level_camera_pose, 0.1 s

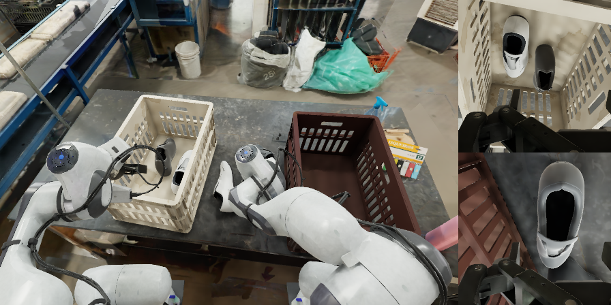R 115 910 484, 24 97 11, -88 16 44, 88. L -361 708 470, 1 88 48, -100 1 1, 88. Camera 1112, -2 79 61, 100 2 0
R529727371524597511412516544088 L410677367501588548400501501088

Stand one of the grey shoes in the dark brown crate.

R530738375522597509411516543088
